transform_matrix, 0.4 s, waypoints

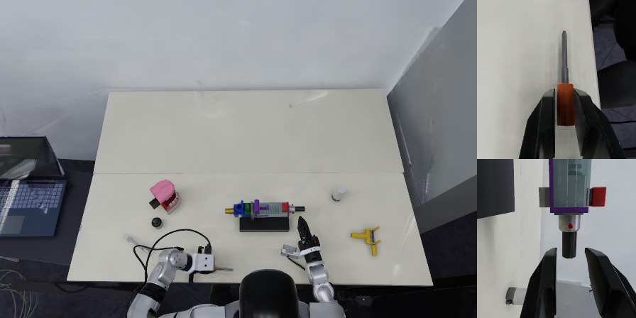R 288 -136 108, 98 21 -3, 1 9 100, 23. L 160 152 34, -5 -65 -76, -100 8 1, 13. Camera -9 57 1138, 45 0 -89, -2 -100 -1
right matrix: -0.213 0.008 0.977 0.288 0.973 0.088 0.211 -0.136 -0.085 0.996 -0.027 0.108; gripper: 0.023
left matrix: -0.056 -0.997 -0.054 0.160 -0.760 0.078 -0.645 0.152 0.648 0.005 -0.762 0.034; gripper: 0.013

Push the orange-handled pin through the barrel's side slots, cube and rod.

right matrix: -0.213 0.007 0.977 0.288 0.973 0.089 0.212 -0.136 -0.085 0.996 -0.025 0.108
left matrix: 0.343 -0.939 0.022 0.174 -0.512 -0.207 -0.834 0.080 0.788 0.275 -0.551 0.075; gripper: 0.000
